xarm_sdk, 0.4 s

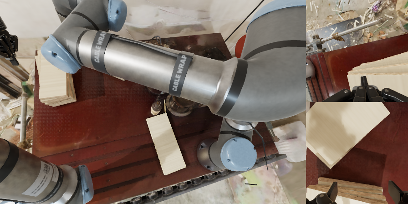R 516 120 222, 6 10 -99, -98 -20 -8, 88. L 520 383 222, -46 5 -89, 86 -23 -46, 0. Camera 88 0 747, 31 -18 -93, -23 -97 11
right.set_servo_cartesian([515.6, 120.4, 222.2, -175.5, 4.8, -78.1])
right.set_gripper_position(850)
left.set_servo_cartesian([519.8, 383.1, 222.5, -152.7, 3.6, 76.6])
left.set_gripper_position(0)

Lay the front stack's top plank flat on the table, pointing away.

right.set_servo_cartesian([523.7, 153.7, 205.9, -176.9, 6.9, -82.7])
left.set_servo_cartesian([529.4, 381.2, 210.5, -149.9, 4.2, 81.7])
